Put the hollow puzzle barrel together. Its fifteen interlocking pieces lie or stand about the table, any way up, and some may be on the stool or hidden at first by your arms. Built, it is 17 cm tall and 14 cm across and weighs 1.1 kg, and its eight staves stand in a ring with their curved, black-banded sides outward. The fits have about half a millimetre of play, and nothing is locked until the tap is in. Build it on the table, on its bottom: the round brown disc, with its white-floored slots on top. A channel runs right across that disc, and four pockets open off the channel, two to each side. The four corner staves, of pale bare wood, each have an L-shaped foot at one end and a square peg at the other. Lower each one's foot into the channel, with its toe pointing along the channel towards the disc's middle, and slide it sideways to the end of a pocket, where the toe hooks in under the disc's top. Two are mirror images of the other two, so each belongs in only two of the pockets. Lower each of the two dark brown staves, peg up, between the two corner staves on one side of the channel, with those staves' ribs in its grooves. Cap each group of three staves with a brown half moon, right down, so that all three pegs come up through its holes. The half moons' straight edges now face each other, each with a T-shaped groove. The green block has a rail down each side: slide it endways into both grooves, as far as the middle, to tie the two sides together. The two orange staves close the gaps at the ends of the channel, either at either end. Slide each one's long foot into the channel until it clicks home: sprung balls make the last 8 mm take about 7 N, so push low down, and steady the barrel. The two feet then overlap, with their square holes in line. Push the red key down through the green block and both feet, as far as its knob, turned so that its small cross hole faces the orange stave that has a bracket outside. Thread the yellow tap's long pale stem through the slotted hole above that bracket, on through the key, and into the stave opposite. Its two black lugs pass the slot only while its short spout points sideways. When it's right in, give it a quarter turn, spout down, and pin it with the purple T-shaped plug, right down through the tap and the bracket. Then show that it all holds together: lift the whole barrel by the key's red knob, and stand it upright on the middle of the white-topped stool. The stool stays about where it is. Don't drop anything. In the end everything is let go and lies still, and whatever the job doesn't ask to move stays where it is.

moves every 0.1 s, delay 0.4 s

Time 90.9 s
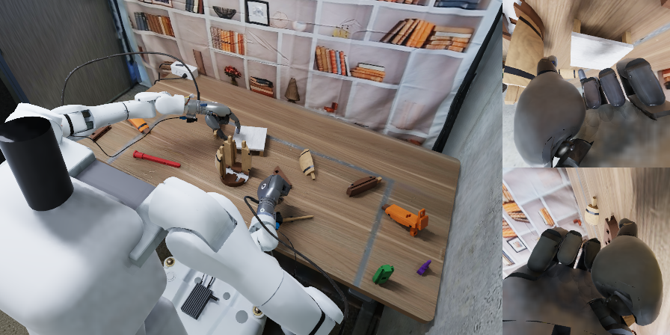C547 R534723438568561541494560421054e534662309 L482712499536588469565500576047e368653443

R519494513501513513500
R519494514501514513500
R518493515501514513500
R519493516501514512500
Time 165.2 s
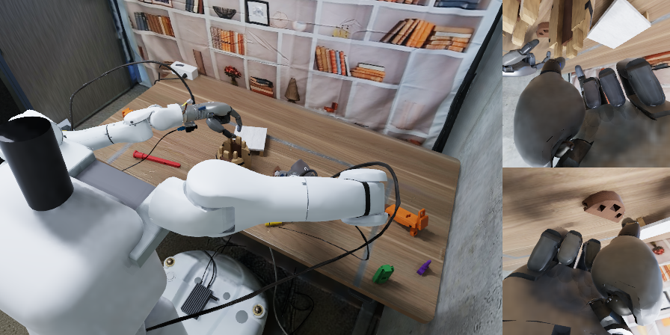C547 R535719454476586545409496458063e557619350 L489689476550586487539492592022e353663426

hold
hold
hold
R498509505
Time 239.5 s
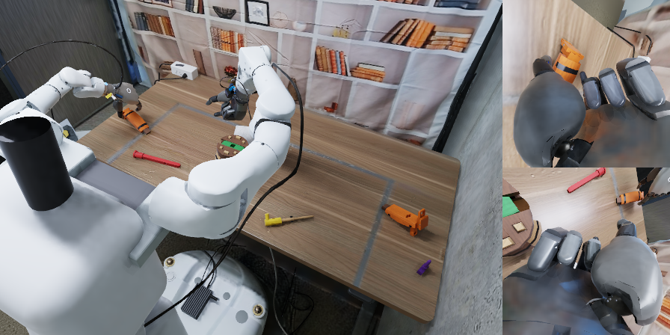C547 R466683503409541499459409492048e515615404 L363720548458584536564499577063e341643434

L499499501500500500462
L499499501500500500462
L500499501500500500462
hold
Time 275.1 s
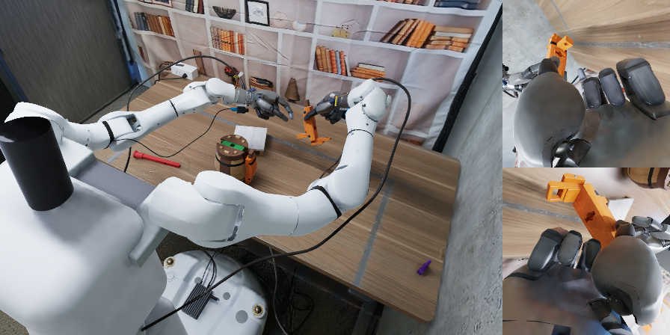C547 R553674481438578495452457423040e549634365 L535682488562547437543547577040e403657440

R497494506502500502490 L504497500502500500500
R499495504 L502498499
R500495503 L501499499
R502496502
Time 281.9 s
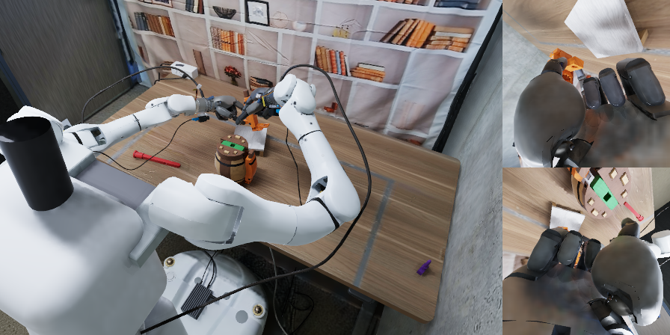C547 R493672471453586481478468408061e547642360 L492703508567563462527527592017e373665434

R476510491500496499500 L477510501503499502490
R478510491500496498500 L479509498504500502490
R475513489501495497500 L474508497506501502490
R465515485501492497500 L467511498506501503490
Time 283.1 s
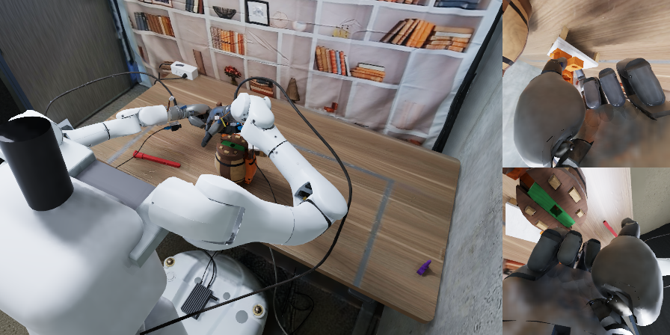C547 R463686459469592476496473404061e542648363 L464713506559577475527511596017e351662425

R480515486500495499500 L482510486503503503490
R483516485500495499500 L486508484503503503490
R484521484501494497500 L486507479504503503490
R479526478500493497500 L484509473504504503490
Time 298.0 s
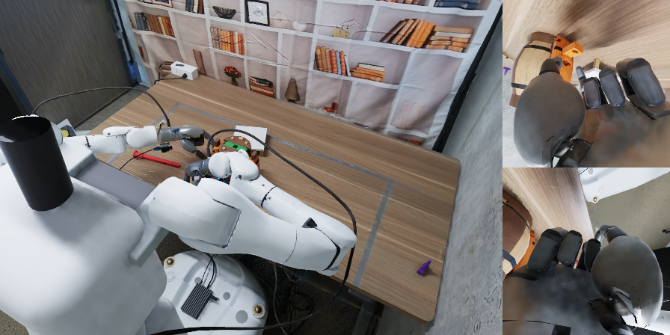C547 R453712421480594471518474405000e547650340 L462718478552581473540505591030e338659416

R526503488498507507500 L495505501494497496500
R525506497498508508500 L495508503494497496500
R526505502499510512500 L495509505492495494500
R535510507499513511500 L493514508492494494500
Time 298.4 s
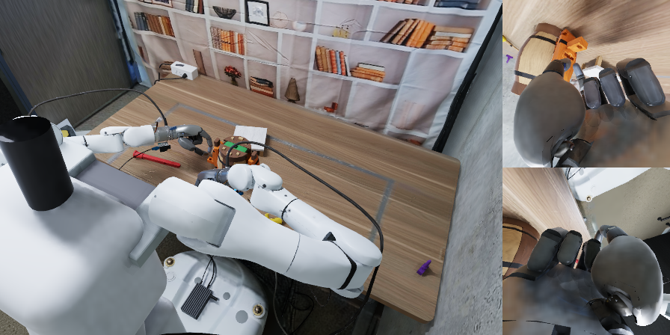C547 R464710412465589471512474404000e552639325 L461716477560573466538512592000e338660415

R535510510499514511500 L492516507493495494500
R534509512500514511500e496504491 L493518508494495495500
R535509512500513510500e496507492 L494520507495496496500
R523507508500509506500 L496514504497497497500
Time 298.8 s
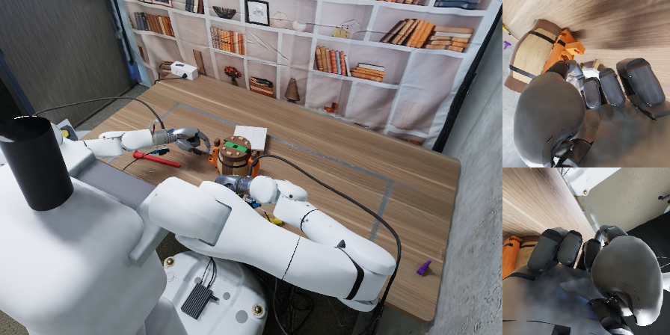C547 R475711413449582476503474403000e553633318 L459719479567564463534518592000e339662413

R521507511501509506500 L498506503
R524505516502510508500
R524507514501509506500
R521509517501509505500
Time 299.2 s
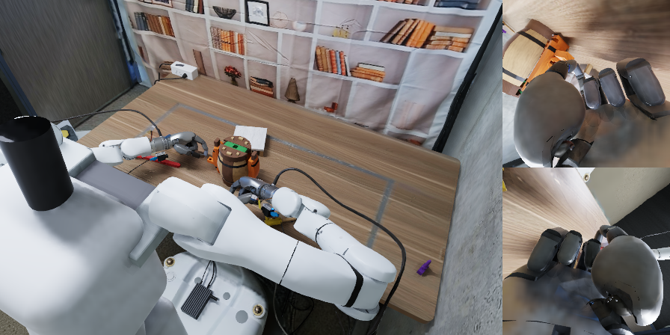C547 R487714418435575486490474404000e552633315 L457725482573557463530522593000e342666412

R521509523502511506500
R521510523502511505500
R518511524502509504500e491524504
R516512527502509505500e489528507
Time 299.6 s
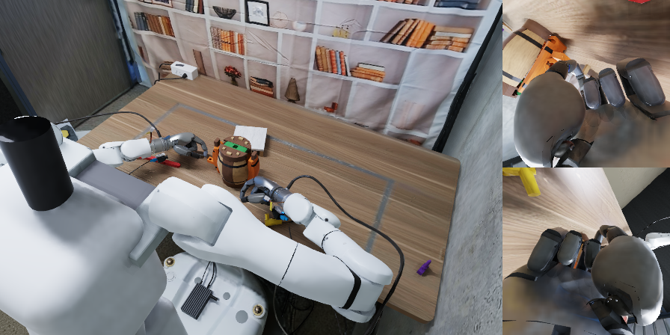C547 R495715424428569496481475405000e551636315 L457725482573557463529522593000e343666411

R516511529502510505500
R514512528502509503500
R511510526502507502500
R509508523502506502500
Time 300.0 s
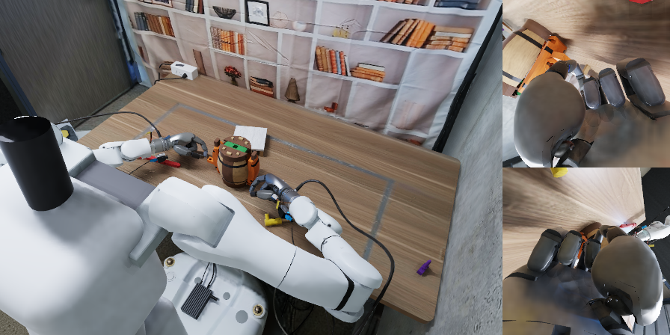C547 R503719435423564510468477408000e548645318 L457725482573557463530522593000e343666411

R507507519501505502500
R503505511
R502503509501502501500
R503503510
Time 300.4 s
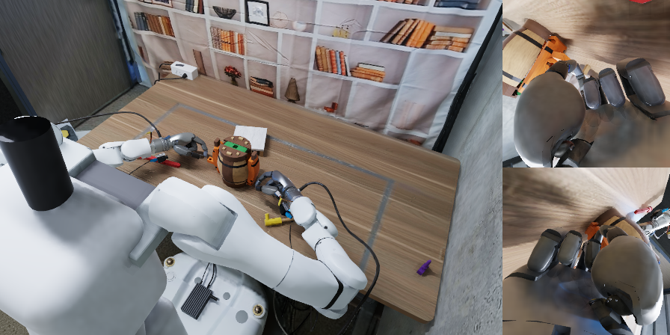C547 R508723445423560520459478411000e545653322 L457725482573557463530522593000e343666411

R502503509501502500500
R502502508
R501503508500502501500
R501503508
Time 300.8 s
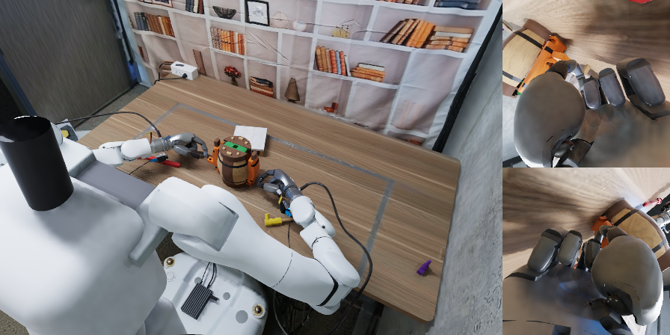C547 R510725449422559523457478413000e543656325 L457725482573557463530522593000e343666411

R501503508501502501500
R502502506
R500501503
hold
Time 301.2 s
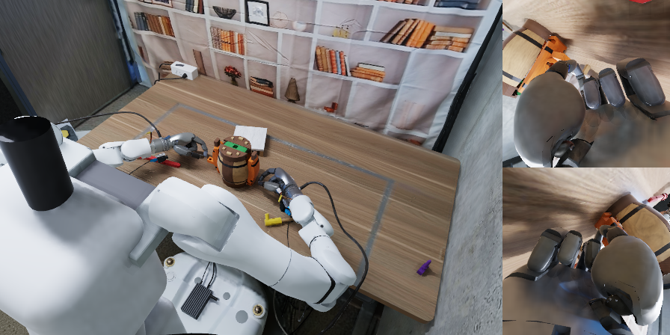C547 R510726452423558525455478413000e542658327 L457725482573557463530522593000e343666411

hold
hold
hold
hold
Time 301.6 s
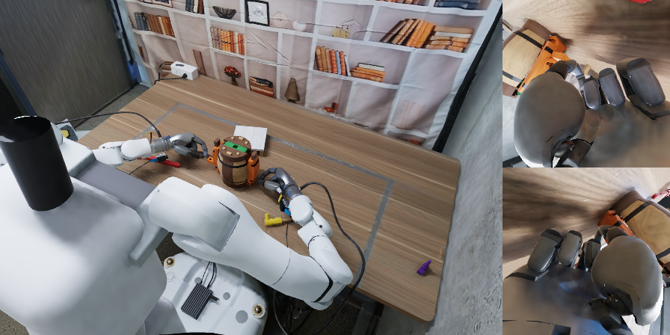C547 R511727454423558527454478414000e541659328 L457725482573557463530522593000e343666411

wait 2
R495501501 L504500497
R491502502 L508500494
R490501503 L509500494
R491501503 L508500495
R493500503 L506501496
R493500503 L507500496
R493500503 L507500495
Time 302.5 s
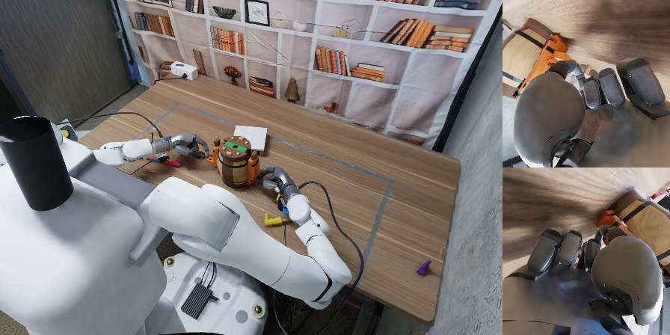C547 R509727455423558527454479414000e541660329 L459725481574557463530522593000e343667411

R492500504 L508500495
R492500504 L508501495
R493500503 L507501496
R493500503 L507502496
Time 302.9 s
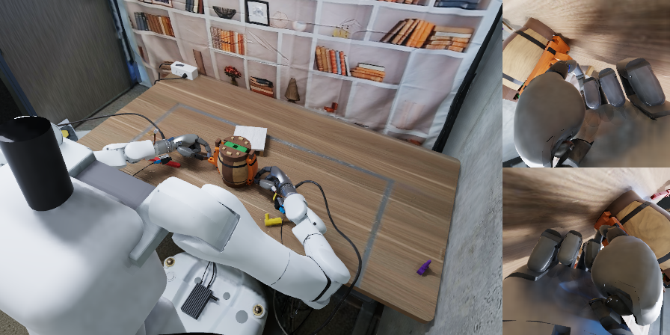C547 R506727456423558527454479414000e540660329 L462725479574557463529522593000e344668411

R491499504 L508503495
R489499504 L509504493
R487498504 L510504490
R489498502 L506503493
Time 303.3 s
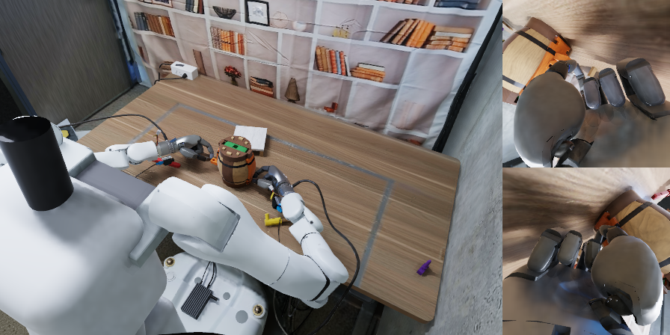C547 R505728457423558528453479414000e540661330 L464726479574557464529522593000e345669411

R492497501 L504502495
R494498500 L502501496
R495498500 L502501496
R495498500 L502501496
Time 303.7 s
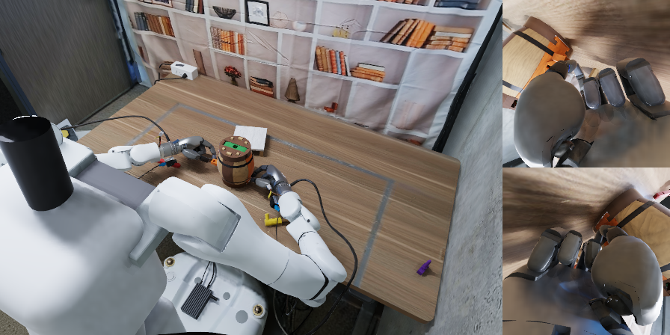C547 R503728458423558528453479414000e539662330 L466727478574557464529522593000e346669410

R494498500 L502501496
R499498497 L497499498
R504497495 L492497501
R508497494 L489496503
R511499494 L488497507
R512501495 L489498508
R513503495 L490500507
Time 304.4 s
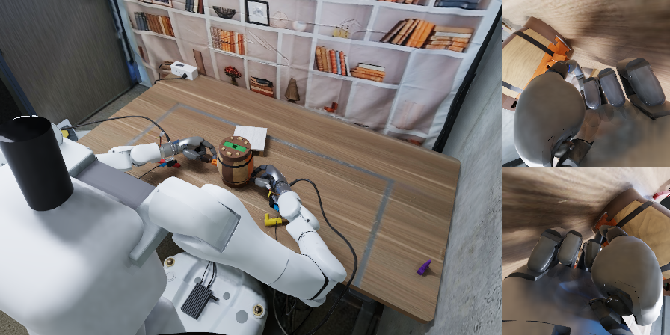C547 R502728458423558527453479414000e539662330 L466726477574557463529522593000e346669410

R512503496 L490500507
R512503496 L489500507
R512502496 L489500508
R512502496 L490501507
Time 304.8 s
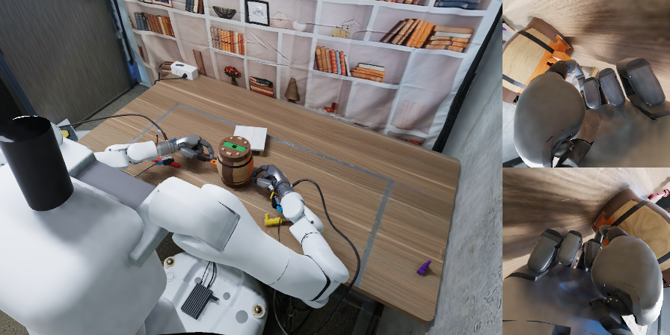C547 R504726456422557527455479413000e540660329 L463725478574557463530522593000e344668411

R509502497 L493501505
R507502498 L495500504
R505502499 L497500504
R505502499 L497500504
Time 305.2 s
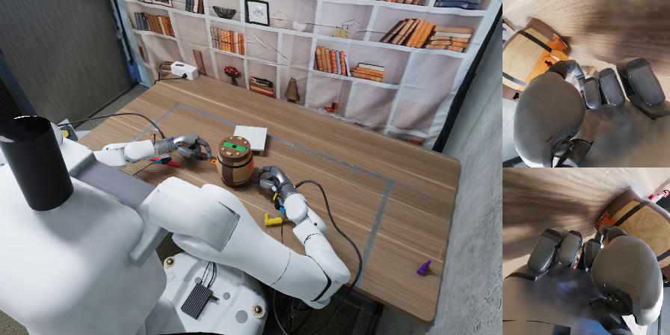C547 R507727455422557527455479413000e541660329 L460725479574557463530522593000e344667411

R505502499 L497500503
R505502499 L497499503
R504502499 L498499503
R502501499 L498500502
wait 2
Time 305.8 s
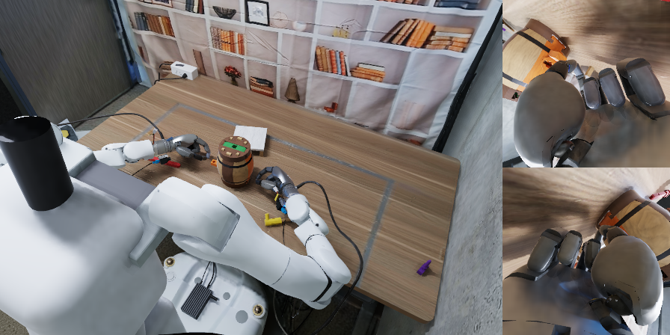C547 R508727455423557527454479414000e541660329 L460725480573557463530522593000e343667411

hold
hold
R501495501 L489492504
R503490502 L479485508501500501500
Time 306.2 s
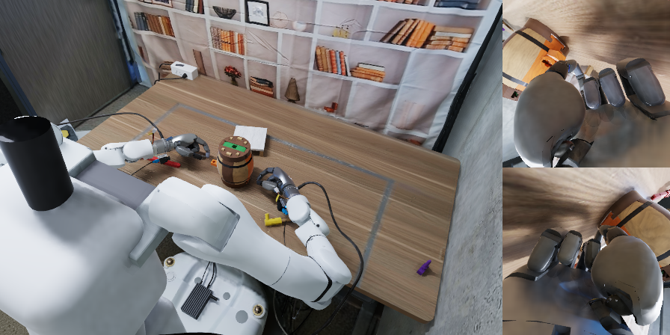C547 R508727454423558527454479414000e541659328 L459725480573557463530522593000e342666411

R503489502 L470483509503500504500
R502490502 L468484505504501505500
R502491502 L468488503504501505500
R502495501 L467491503504501505540
R501498501 L465493503504500505540
L464494504505500505528
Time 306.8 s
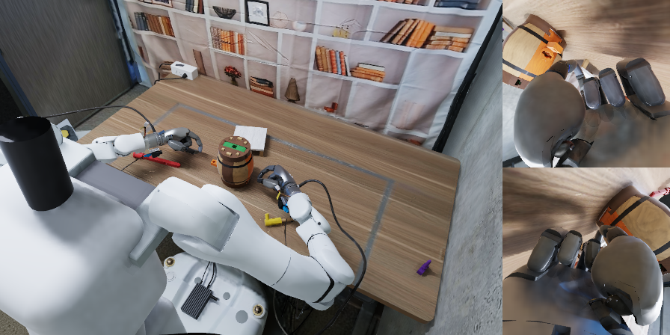C547 R509724454423557527454478414000e542658328 L449719484572561465529520594000e336660411

L477497501503501504509
L476499501502501504500
L469499502503500505500
L462500505505500506500
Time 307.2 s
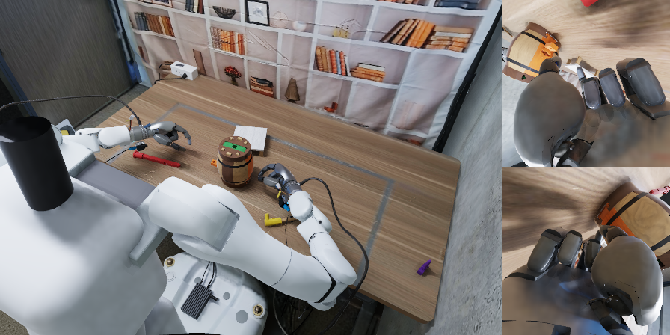C547 R510723455423557527454479414000e543657327 L437715486568566469528516595037e329651411

L475502501503500504500e493496490
L475503501502500504500e494501487
L469500504503500504500
L461500507504500505500
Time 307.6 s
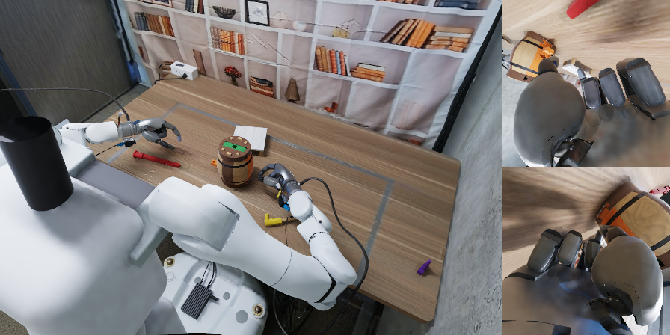C547 R510723455423557527454479414000e543657327 L424713487563572472528512595042e324643410

L474502503503500504500e495499490
L474504502503500504500e496505486
L469502504504499504500
L462502507504499505500
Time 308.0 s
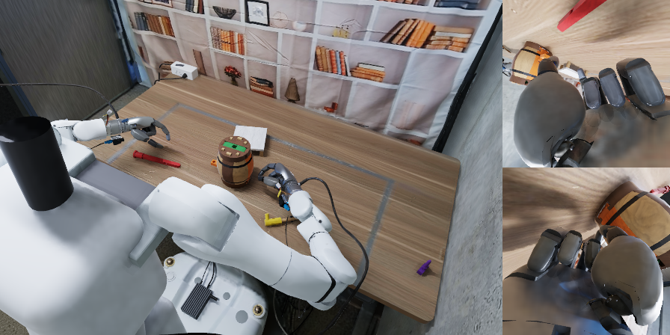C547 R510723455423557527454479414000e543657327 L413713489559577475528509596042e321640407

L475503503502500503500
L475506503503500504500e499507492
L472507504504500505500e499509491
L471506507503498503500
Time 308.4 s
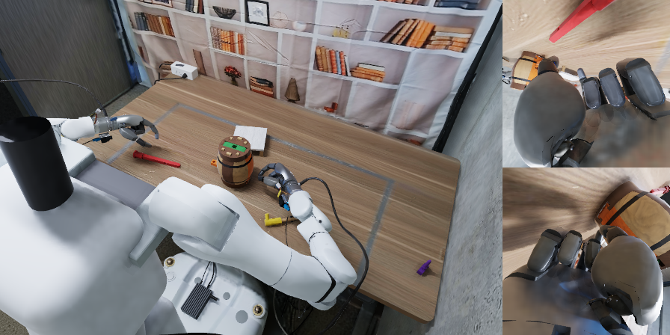C547 R510723455423557527454479414000e543657327 L403714490555581479528506596042e320640404

L476505505502499502500
L481506503502500502500
L485506502502500502500
L489505502
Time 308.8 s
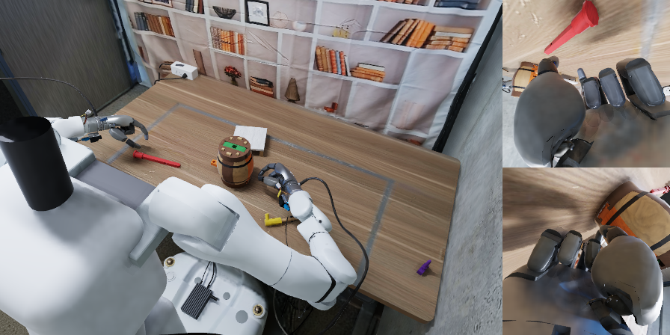C547 R510723455423557527454479414000e543657327 L391716492549585483528503596042e319640402

L491505501501500501500
L492505502
L494504501501499501500e501507496
L494504501e501507496
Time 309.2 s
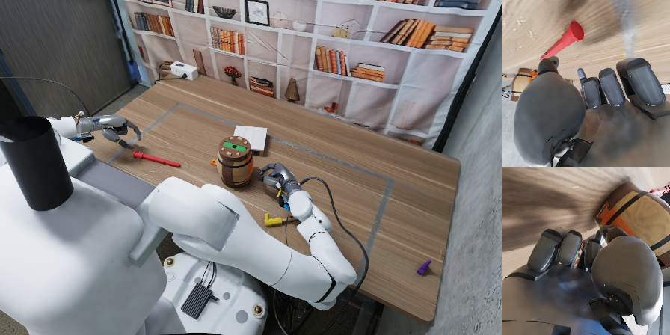C547 R510723455423557527454479414000e543657327 L384718492547587485528502596042e319641402

L494502502501500500500
L495502502
L498501501
hold
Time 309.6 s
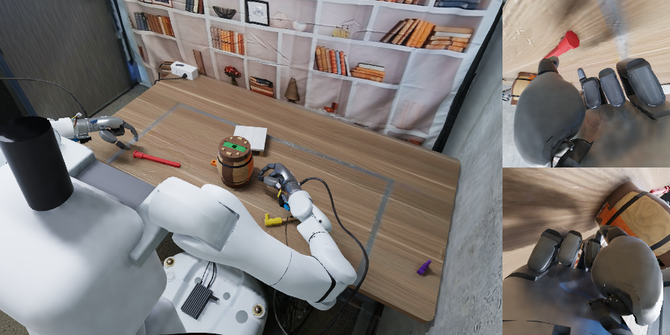C547 R510723455423557527454479414000e543657327 L381720493546588486527501596042e319642401

hold
hold
L505510498500499501500
L509519497
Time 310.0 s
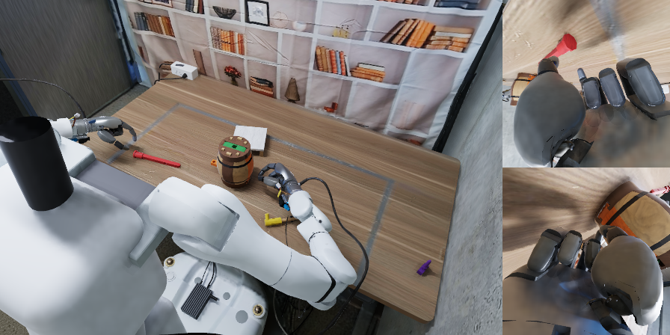C547 R510723455423557527454479414000e543657327 L380720493545588487528500596042e320643401

L508514497
L507511499
L506512500499499500500
L506513498
L505511499
L504509500
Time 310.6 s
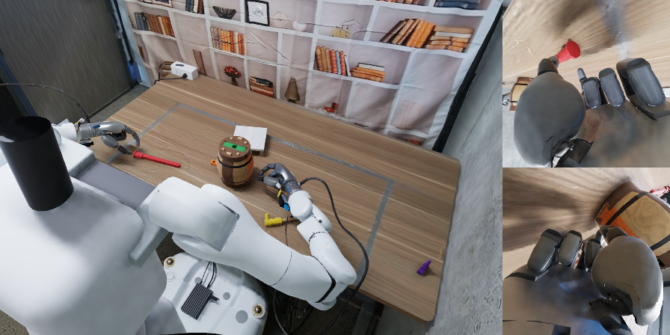C547 R510723455423557527454479414000e543657327 L383725492544589487527500596042e321645401

L504508500
L503506500
L503506500
L503507500
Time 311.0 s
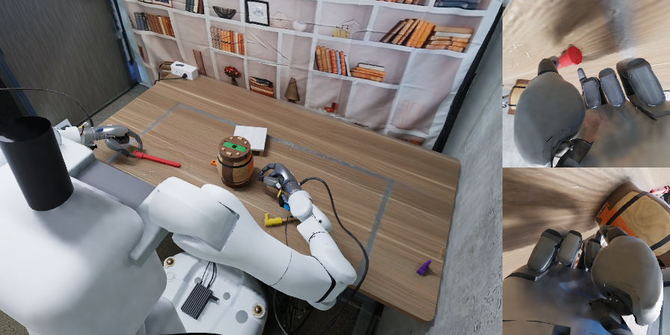C547 R510723455423557527454479414000e543657327 L384729491544589486527502596042e322648401

L503507500
L502504500500500500460
L501502501500500500460
L500501501500500500483
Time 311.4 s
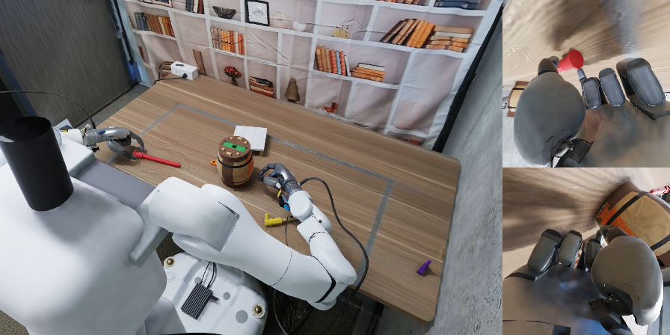C547 R510723455423557527454479414000e543657327 L386732491544589486527502596042e323649402

L500501500500500500483
L501501500500500500483
hold
hold
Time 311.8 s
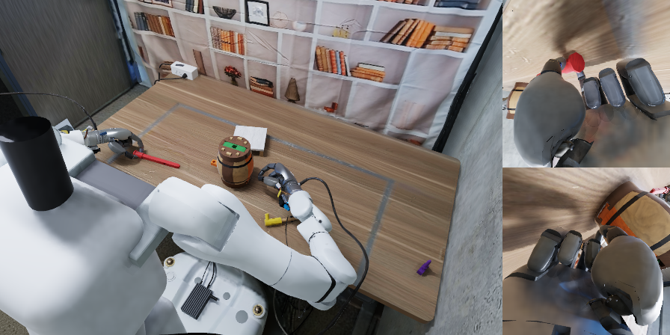C547 R510723455423557527454479414000e543657327 L386733491544589486527501596020e324650402

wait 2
R500491496499503502540 L500486500
R500482493499506504540 L500472500
R500474493499507506532 L503460508504503502490
R500471494499508508514 L506457516507506504490
R502466497499509509506 L513453524511509505490
R503465499498509510500 L517451529513511506490
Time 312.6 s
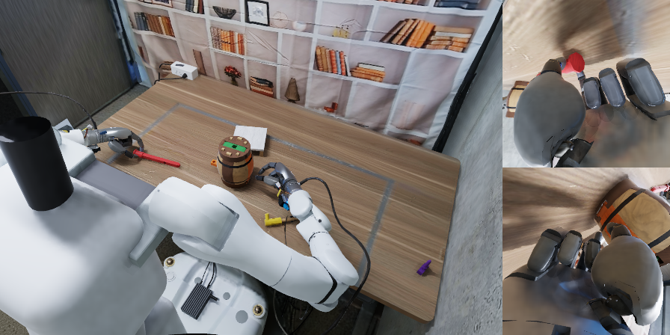C547 R510720454423556529452477415025e544655325 L387730491545588486527502596020e323648402

R503462503498507511500 L522451527514512506490
R504460507498507511500 L525450525515512505490e507495518
R503459509497506512500 L528453518515513505490e507501514
R500459509497504513500e503490495 L530453517516512504490
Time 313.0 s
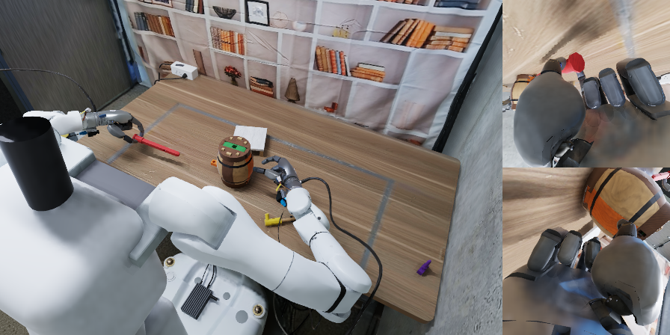C547 R512706453420546539444467424047e547647318 L390712499537593493537492592020e320640405

R496457509497502513500e502492497 L532454512516512504490
R493457508496501513500 L532458507515513505490
R491458510496498513500 L533461502515513506490e508503512
R491457513497497512500 L533464499515513506490e509509511
